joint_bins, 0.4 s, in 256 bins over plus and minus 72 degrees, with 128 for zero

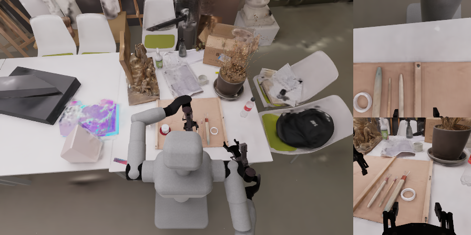R joints -66 9 34 -126 29 -6 33, 249 -336 162, 93 23 -29, 23 -97 -3, 71. L joints -82 4 99 -66 -5 -28 -74, 375 -78 121, -23 -16 -96, -5 99 -15, 70. Camera -181 23 1357, 47 0 -88, -1 -100 -1

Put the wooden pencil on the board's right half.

128 128 128 128 128 128 128 255 125 128 132 127 126 128 130 255
